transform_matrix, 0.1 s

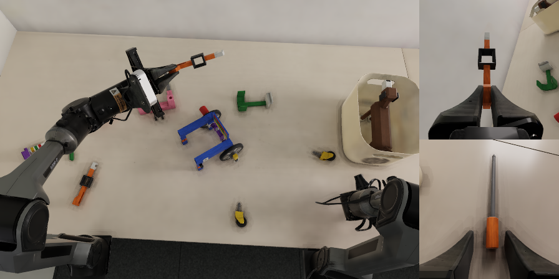R 175 -471 14, 19 -64 -75, -96 -30 1, 35. L 398 108 289, 66 -74 -15, -56 -35 -75, 9. Camera -3 0 878, 37 2 -93, 6 -100 0
right matrix: 0.228 -0.955 0.189 0.175 -0.713 -0.296 -0.636 -0.471 0.663 0.010 -0.748 0.014; gripper: 0.035
left matrix: -0.500 -0.561 0.660 0.398 -0.581 -0.347 -0.736 0.108 0.642 -0.751 -0.152 0.289; gripper: 0.009

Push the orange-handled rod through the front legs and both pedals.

right matrix: 0.213 -0.958 0.191 0.174 -0.699 -0.286 -0.655 -0.479 0.682 0.006 -0.731 0.013; gripper: 0.034
left matrix: -0.502 -0.560 0.659 0.398 -0.582 -0.345 -0.736 0.108 0.640 -0.753 -0.153 0.289; gripper: 0.000
